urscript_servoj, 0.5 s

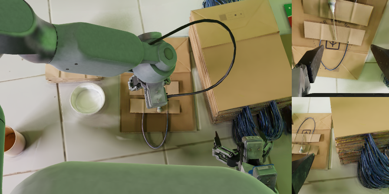R joints -115 73 28 122 11 -14 3, 288 -219 219, 78 10 -61, 14 -99 2, 101. L joints -15 -80 97 -80 14 6 51, 423 11 127, 11 3 -99, -23 97 0, 69. Camera 91 3 1196, 27 1 -96, 5 -100 0
servoj([-2.0096, 1.2657, 0.4908, 2.1288, 0.1906, -0.2528, 0.0521]) # right
rq_move(0) # right
servoj([-0.2579, -1.3916, 1.7008, -1.4044, 0.2420, 0.0977, 0.8868]) # left
rq_move(81) # left

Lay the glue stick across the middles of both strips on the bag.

servoj([-0.2458, -1.3883, 1.6801, -1.4174, 0.2539, 0.1090, 0.9058]) # left
rq_move(77) # left
